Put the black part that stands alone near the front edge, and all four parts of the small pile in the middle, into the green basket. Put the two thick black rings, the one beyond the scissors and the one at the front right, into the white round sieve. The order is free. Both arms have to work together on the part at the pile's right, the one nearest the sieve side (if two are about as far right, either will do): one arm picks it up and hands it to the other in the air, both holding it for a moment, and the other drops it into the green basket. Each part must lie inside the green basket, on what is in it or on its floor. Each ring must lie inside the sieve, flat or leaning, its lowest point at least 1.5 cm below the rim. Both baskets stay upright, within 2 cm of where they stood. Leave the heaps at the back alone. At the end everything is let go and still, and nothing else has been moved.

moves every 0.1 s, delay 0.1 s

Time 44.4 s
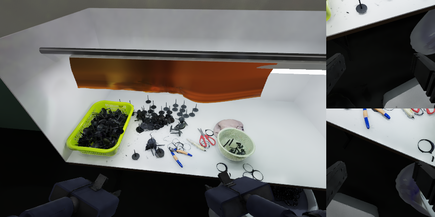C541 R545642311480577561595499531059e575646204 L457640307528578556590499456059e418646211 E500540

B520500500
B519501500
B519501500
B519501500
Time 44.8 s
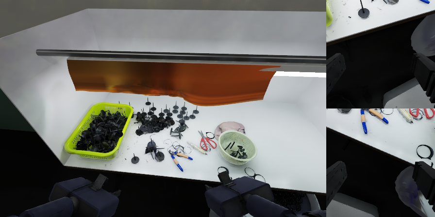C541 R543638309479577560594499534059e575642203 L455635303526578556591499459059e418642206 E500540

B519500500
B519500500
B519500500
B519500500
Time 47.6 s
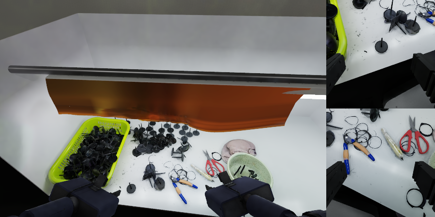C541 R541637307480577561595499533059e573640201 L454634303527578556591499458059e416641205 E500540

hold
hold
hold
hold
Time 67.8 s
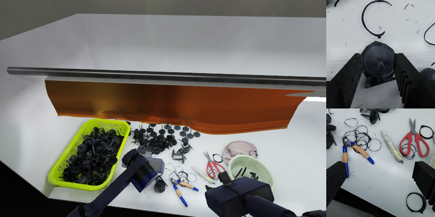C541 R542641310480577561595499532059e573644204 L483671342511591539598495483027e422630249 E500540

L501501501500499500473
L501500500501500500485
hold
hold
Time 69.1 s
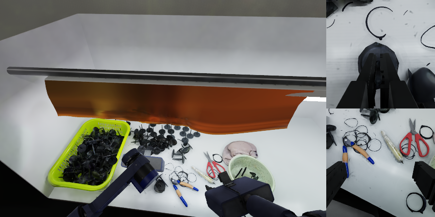C541 R542641310480577561595499532059e573644204 L482664341509590542599496487003e422631249 E500540

L461457475505494501498
L457459473505494501498
L452464473504493501498
L449467475504493500498
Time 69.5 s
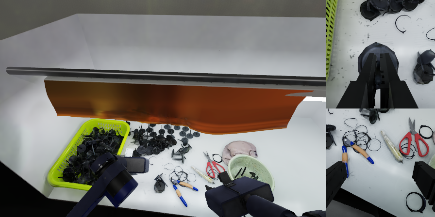C540 R544637308480577561595499532059e574640202 L467642329504587548600498495003e417631243 E500540

L443474482504493501498
L438480489505493501498
L435489499505493501498e471509486
L433496506505493501498e469508485
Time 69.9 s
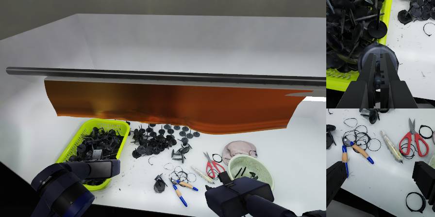C540 R544637308480577561595499532059e574640202 L442631323498584554600499505003e406634238 E500540

L436504511505493501498
L437510514505493501498
L449515513503494501498
L460518511502496501498
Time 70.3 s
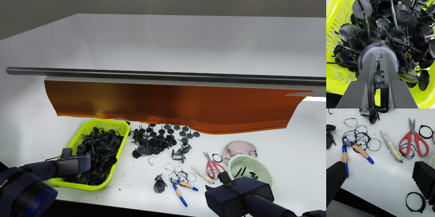C540 R543637308480577561595499532059e574640202 L416633328491580560599499516003e393637232 E500540

L477521508
L489523505
L496514502
L498504500
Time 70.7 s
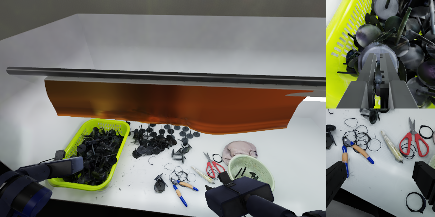C541 R542641310480577561595499532059e573644204 L406645332489579561598500518003e386643227 E500540

L500500499
hold
hold
L500500500500500500526
L500499500500500500526
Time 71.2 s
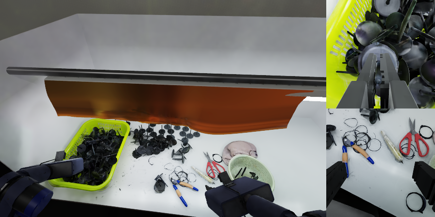C541 R542641310480577561595499532059e573644204 L406646332489579561598500518007e385643227 E500540

L503489496500500500516
L506480492
L526481490498505501500
L544486489496510503500
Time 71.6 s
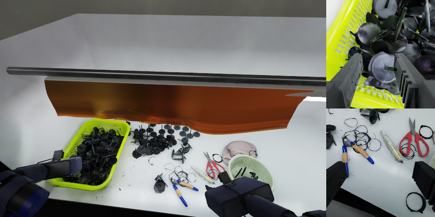C541 R542641310480577561595499532059e573644204 L408641330489579560599500517028e387642229 E500540

L557494491494516504506
L562501493493520505506
L563506494493520506500
L563508495493518505500
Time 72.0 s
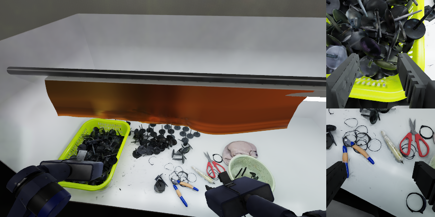C541 R542641310480577561595499532059e573644204 L432640326498584554599508493033e396640238 E500540

L563510497493518505500
L562511498493519505500
L562513500493518505500e534487517
L562514502493518505500e537485517
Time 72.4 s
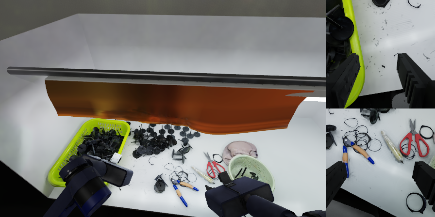C541 R542641310480577561595499532059e573644204 L458645325504590544593513465033e408635245 E500540

L562517504492519506500
L560519506491520506500
L550517506493517505500
L540516506494514504500
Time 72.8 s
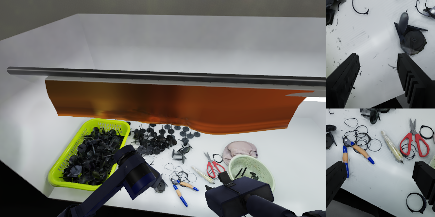C541 R542641310480577561595499532059e573644204 L483653327507595531578514439033e421628253 E500540

L527517506497508502500
L516516506
L507510503
L502503501
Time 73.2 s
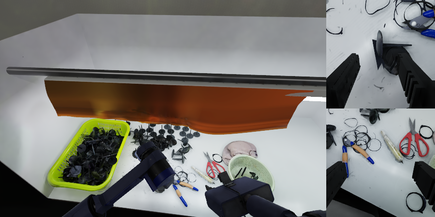C540 R543637308480577561595499532059e574640202 L494656327508596527571514431033e428619255 E500540

hold
hold
L501508502
L501517504
L500520504
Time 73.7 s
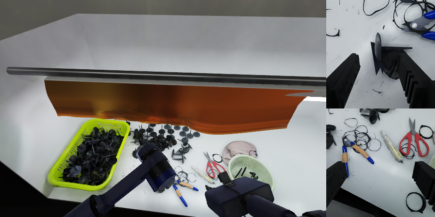C540 R543637308480577561595499532059e574640202 L495658328508596527571513431033e428619255 E500540

L500519504
L500516504
L501513503
L500507501499500500467
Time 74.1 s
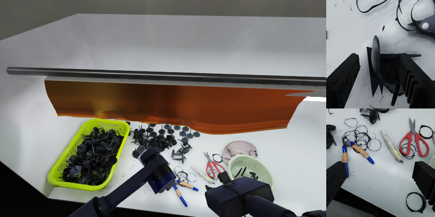C540 R543637308480577561595499532059e574640202 L496666330508596527571513431033e428620254 E500540

L500502500499500500467
L500500501500501500479
hold
hold
